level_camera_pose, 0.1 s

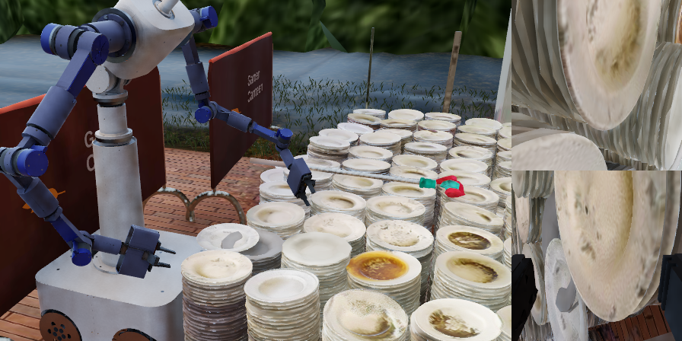R -275 862 1548, 83 43 35, -36 90 -25, 40. L 220 870 2071, 38 51 -77, 16 -86 -49, 82. Camera 1411, 0 34 94, 100 0 0
R431716637583543535464590475040 L555717768538551423516414451082

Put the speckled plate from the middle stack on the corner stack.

L557716765538547420519412457082
